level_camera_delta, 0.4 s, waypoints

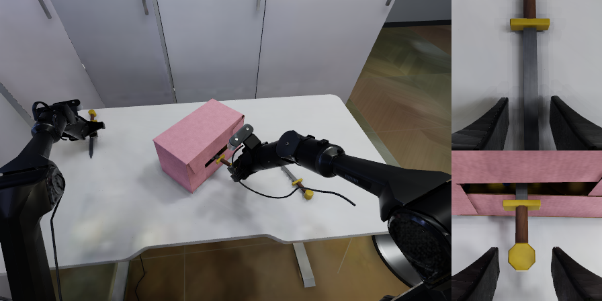R 31 524 401, -49 77 42, 63 -1 77, 41. L -482 584 580, -17 84 51, 95 0 31, 33. Camera 607, 0 76 65, 100 0 0

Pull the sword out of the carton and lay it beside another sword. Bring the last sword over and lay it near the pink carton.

R494511502499500501501 L501508503499500499501
